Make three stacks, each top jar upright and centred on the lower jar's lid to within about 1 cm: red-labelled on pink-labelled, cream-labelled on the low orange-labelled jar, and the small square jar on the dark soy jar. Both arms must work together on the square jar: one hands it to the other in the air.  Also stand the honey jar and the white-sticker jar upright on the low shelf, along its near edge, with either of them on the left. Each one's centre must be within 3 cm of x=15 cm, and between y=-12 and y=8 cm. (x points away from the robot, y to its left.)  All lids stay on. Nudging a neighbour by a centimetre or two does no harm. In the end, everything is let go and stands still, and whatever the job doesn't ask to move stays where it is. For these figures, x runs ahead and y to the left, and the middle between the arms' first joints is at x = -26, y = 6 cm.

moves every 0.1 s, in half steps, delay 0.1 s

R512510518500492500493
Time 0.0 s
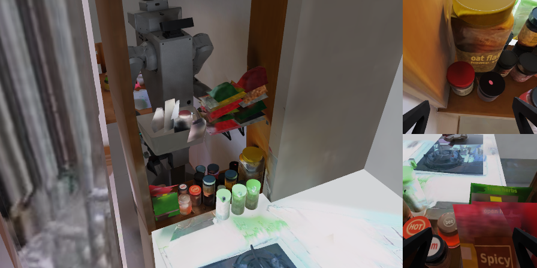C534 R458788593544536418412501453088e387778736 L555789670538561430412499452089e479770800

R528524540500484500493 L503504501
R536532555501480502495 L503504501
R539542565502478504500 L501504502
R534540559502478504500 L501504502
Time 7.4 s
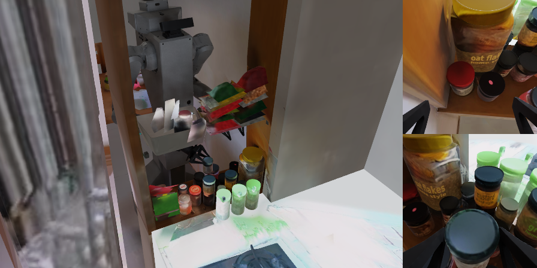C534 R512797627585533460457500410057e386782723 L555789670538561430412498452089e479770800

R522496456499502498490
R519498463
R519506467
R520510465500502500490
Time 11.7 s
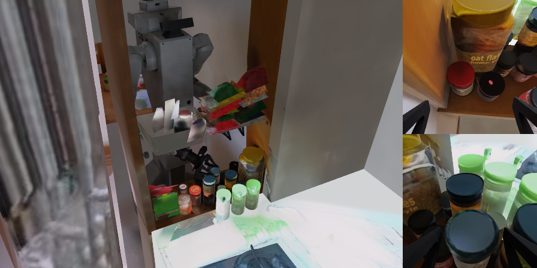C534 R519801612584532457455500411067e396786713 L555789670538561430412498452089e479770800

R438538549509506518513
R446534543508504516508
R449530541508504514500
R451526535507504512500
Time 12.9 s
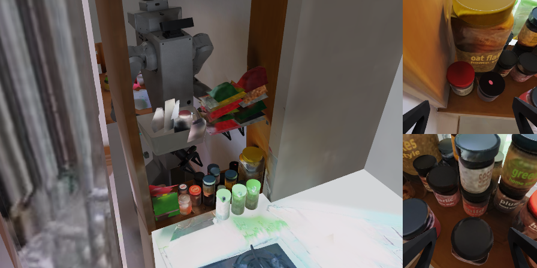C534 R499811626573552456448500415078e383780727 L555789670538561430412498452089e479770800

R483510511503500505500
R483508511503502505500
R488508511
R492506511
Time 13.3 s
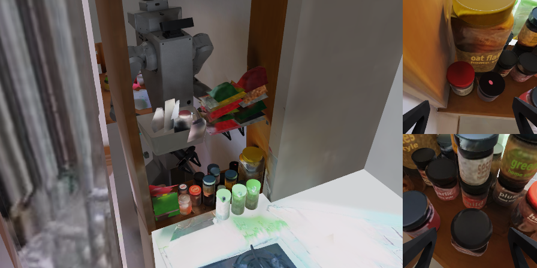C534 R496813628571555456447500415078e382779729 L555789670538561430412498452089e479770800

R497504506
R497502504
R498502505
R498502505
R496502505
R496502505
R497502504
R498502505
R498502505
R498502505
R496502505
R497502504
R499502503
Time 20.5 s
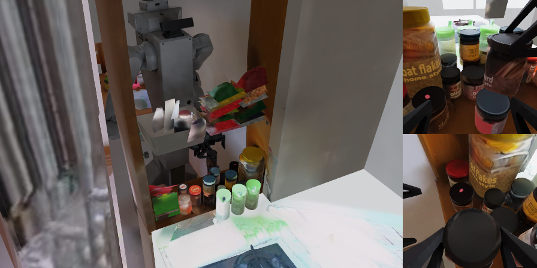C534 R518794639583555506507500400058e380783687 L526803661523513404403499477084e480763811

R526504523499482503490 L477512487486506496500
R519500510498488501490e517502484 L482514492492504498500
R514502509500490500490 L491504496
R512504510500492500490 Le519504501
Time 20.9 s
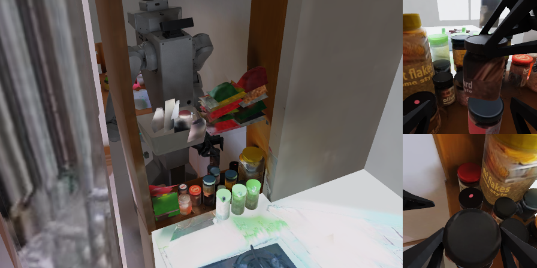C534 R522793643582556515518500402058e382783682 L523805659520505402402500480084e482764811

R513504511500492500490 L500498496e522502504
R512504510501492502490 L501498497
R510504510501492502490 L504498498
R509504509501494502490
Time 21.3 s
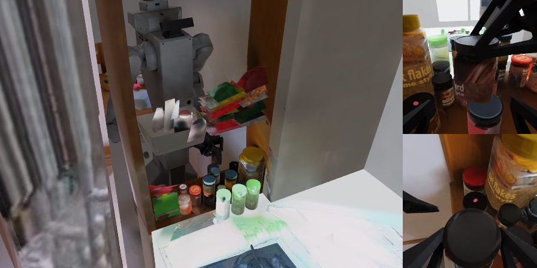C534 R525793645581555520524499403058e384783680 L523805659520504402402501480084e485765811

R508504507500494500490
R506506503
R503506501 Le513502502
R500506500 Le513502502
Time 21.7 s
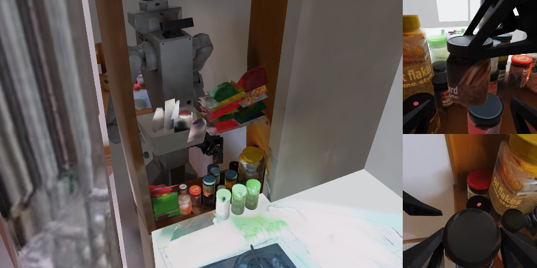C534 R526793647580555523528499404058e386783678 L523804659520504402402500480084e485765811

R498506501
R498508501
R498506501
R498506501
R499504503
R498506501
R498506501
R498504501
R498506501
R498506501
R498506501
R498504501
R498506501
R498504501
R498504501
hold
R498504501
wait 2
L505498479
L510498459
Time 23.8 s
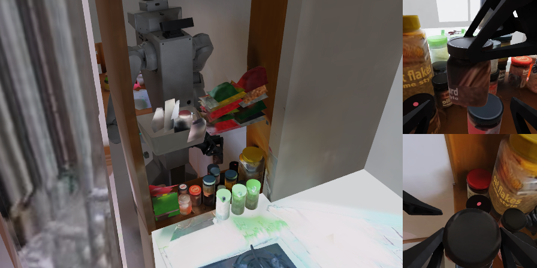C534 R526793647580555523528499404058e386783678 L523804659520504402402501480084e486765811

L513494448
L511492453
L504496464
L501500472
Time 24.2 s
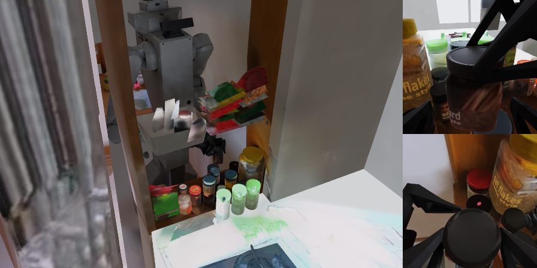C534 R526793647580555523528499404058e386783678 L526803650520503402402501480084e488770805

L500500479
L500500484
L499500485
L498500483
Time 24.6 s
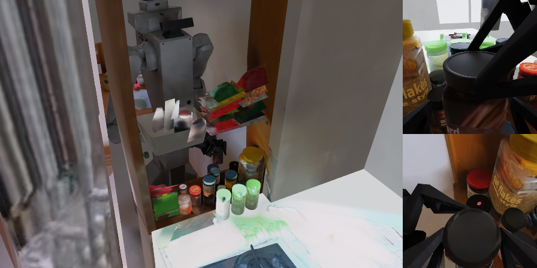C534 R526793647580555523528499404058e386783678 L527803647521503402402501479084e489772802

L500498482
L500498482
L499500489
L497502495501502502460
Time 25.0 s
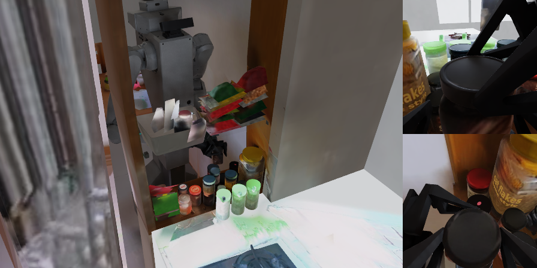C534 R526793647580555523528499404058e386783678 L527803644521503402402501479084e489773799

L495502498501502502460
L497502499500500500472
L503500501500498500484
L503502501500498500484
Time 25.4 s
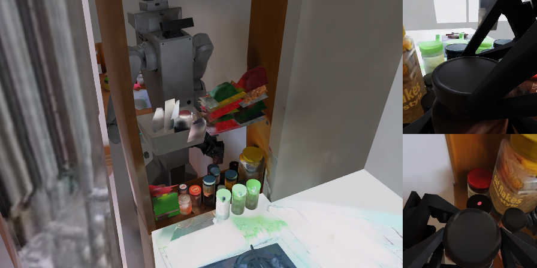C534 R526793647580555523528499404058e386783678 L526803643519503402402500481057e489773799

L503502501500498500484
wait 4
R500498500500500500514
R500498500500500500511
R501498502500500500509
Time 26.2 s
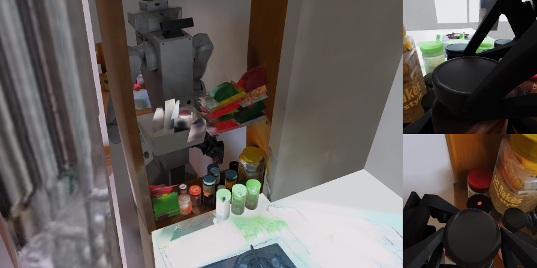C534 R526793647580555523528500404062e386783678 L527805643520505402402500480057e489773799

L495490498
R481496494499508503500 L497482495
R459488488501516502500 L498488496
R441488479500524500519 L519496501500492500490
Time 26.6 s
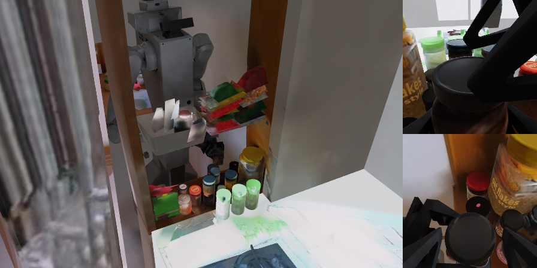C534 R526791647581555522527499404066e385783678 L527805644520505402402500480057e489773799

R430506479502526504519 L538500503500482500490
R446512488502520504511 L536502504500484500490
R450520483503522501500 L539504504497482499490
R446528472503528501500 L548506504497478499490
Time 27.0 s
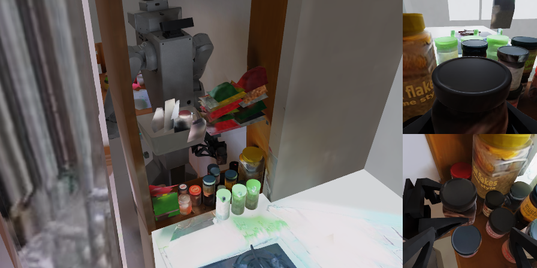C534 R514789640584555506508499400082e376782689 L532805644529505405404500471057e486774797

R450526474503524501500 L548506504498476501490
R453532484504522503500 L546502501498478501490
R451532476503528501500 L550504500499476498490
R457526475500526500500 L546504501499480498490
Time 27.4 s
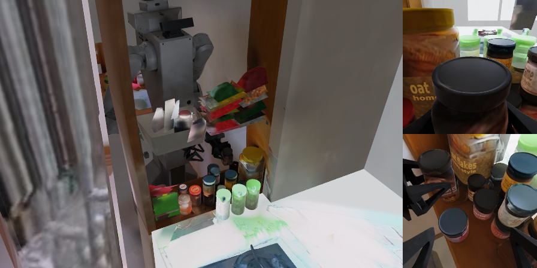C534 R505793634583555493492500400082e372781698 L540807646542504410409500458057e482775794

R454532482503524501500 L541506501497480499490
R451532476503526501500 L541508501497476499490e503512476
R455528474503524501500 L534508500500478500490e512512480
R456532478503524501500e513494563 L518500495499494498490
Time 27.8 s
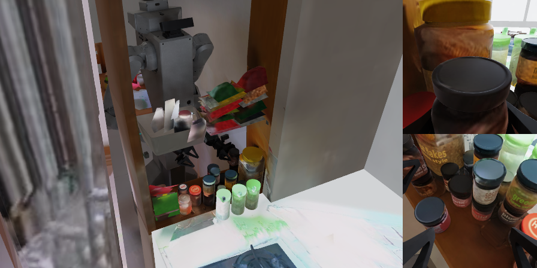C534 R494798625580555474470499405082e371780712 L551809648560504420420500440057e479776788

R451532472502530499500e521494568 L502496495
R456530478503526501500
R459534483504522500500
R458532477503522501500 Le522502507
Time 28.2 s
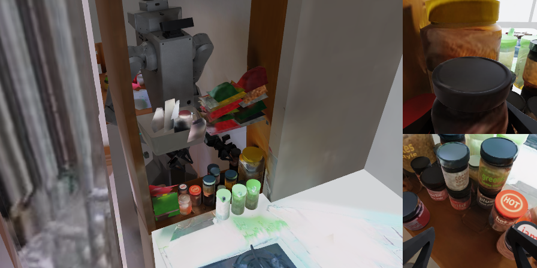C534 R486802620574554461453500412082e374779722 L553809647561503421421500439057e481777788

R461528473501522502500 Le524502507
R473524487503516501500 L503498496
R479522491503512501500 L505498497
R480518492502510499500 L504498498
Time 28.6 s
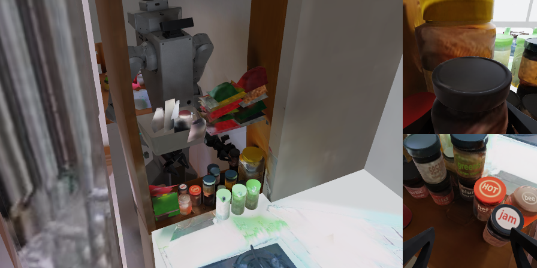C534 R479805615569554451442500418082e377778728 L551809647560504420420500440057e483777789

R479516491501510502500
R483516493501508502500
R489514497501506502500
R486516496503508501500 Le514502501
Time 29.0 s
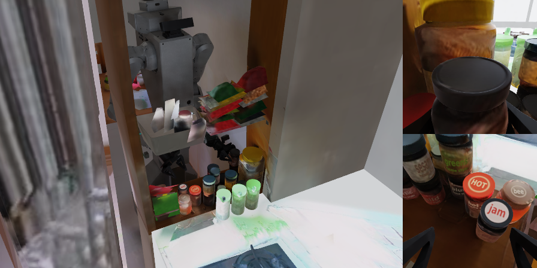C534 R476807612566554447438500422082e378778730 L551809647560503420420500440057e483777789

R486514494503508501500 Le514502501
R486514494501506502500 L504498500
R493512499
R494510501
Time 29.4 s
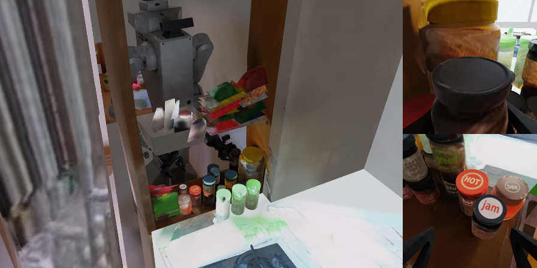C534 R474808611564554445434501425082e380778732 L553809647561503421421500439057e485777789

R496508502
R496508502
R496506502
R498504501
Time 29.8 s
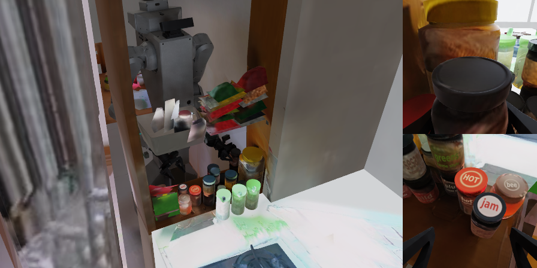C534 R474809611563554445434500425082e380778732 L553809647561503421421500439057e485777789

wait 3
L501500497
hold
L502508499
L500516500
